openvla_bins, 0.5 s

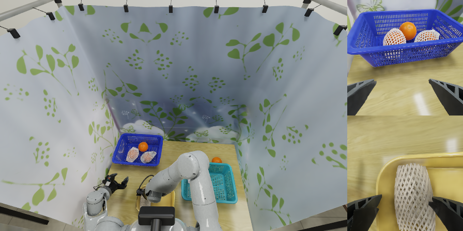R -185 526 1016, -35 50 80, 93 30 22, 75. L -354 415 1053, 24 -18 95, 96 19 -20, 79. Camera 1170, -1 -68 -74

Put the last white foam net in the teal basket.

128 137 141 125 135 123 237 128 128 128 128 128 128 255
